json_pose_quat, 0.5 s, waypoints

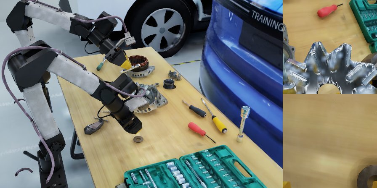R 317 -142 57, 51 21 -84, 21 -97 -12, 61. L 349 -1 227, 56 -59 -58, -35 -80 48, 77. Camera 27 -1041 759, 29 80 -52, 94 -34 0
{"right": {"position": [0.317, -0.142, 0.057], "rotation": [0.086, -0.954, -0.088, -0.273], "gripper": 0.061}, "left": {"position": [0.349, -0.001, 0.227], "rotation": [0.303, 0.886, -0.079, 0.343], "gripper": 0.077}}

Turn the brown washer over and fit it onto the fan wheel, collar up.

{"right": {"position": [0.319, -0.173, 0.044], "rotation": [0.026, -0.965, -0.104, -0.240], "gripper": 0.060}, "left": {"position": [0.345, 0.009, 0.223], "rotation": [0.131, 0.855, -0.196, 0.463], "gripper": 0.065}}
